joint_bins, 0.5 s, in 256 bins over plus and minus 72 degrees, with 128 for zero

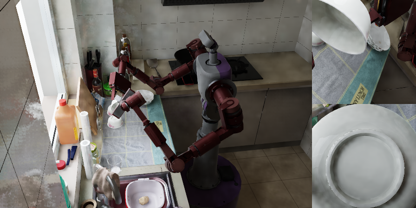R joints 157 -95 -92 -73 56 102 73, 573 -1 243, 16 83 -54, -56 -37 -74, 90. L joints 13 68 -52 -85 -100 79 -19, 538 116 318, 4 -88 -47, -62 -40 68, 71. Camera 511 1558 1278, -9 -82 -56, -99 11 0

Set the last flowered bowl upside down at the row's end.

142 123 106 146 107 132 78 135 99 139 156 168 135 175 169 255
